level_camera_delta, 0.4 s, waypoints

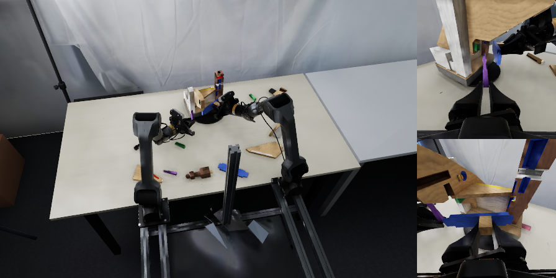R 45 1050 1060, -66 43 62, 68 1 73, 22. L -83 1086 993, 67 28 69, 72 -5 -69, 10. Camera 1146, 0 78 63, 100 0 0

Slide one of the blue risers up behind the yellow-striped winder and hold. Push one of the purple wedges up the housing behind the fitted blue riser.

R493486503503499503488 L499491505503499499490
